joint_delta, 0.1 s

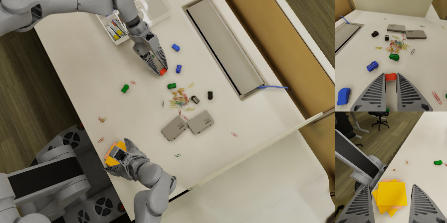R joints -2 -77 -69 -132 20 -15 68, 271 -85 91, -27 50 -82, 88 48 0, 118. L joints -5 50 71 -69 -29 12 -58, 588 153 23, 14 -61 -78, -97 -23 1, 31. Camera 364 -300 1330, 12 21 -97, 88 -48 0

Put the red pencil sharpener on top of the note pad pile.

R500500500500500500500502 L480530502446484534503491
